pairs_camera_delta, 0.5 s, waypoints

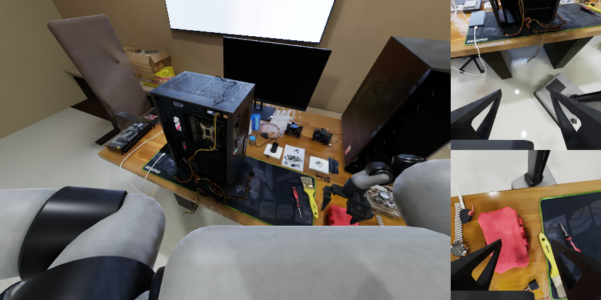R 392 226 557, -21 89 40, -86 -37 36, 89. L -336 281 488, 48 -3 88, 79 44 -42, 89. Base. Camera 634, 0 -70 -72

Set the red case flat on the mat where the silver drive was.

R: position x=-1 y=+1 z=+0 rotation rx=+0.0 ry=-0.1 rz=+0.0 grip=+1 | L: position x=+0 y=+0 z=+0 rotation rx=+0.2 ry=+0.1 rz=-0.4 grip=+1 | base forward=-11 left=-22 turn_left=+2.7
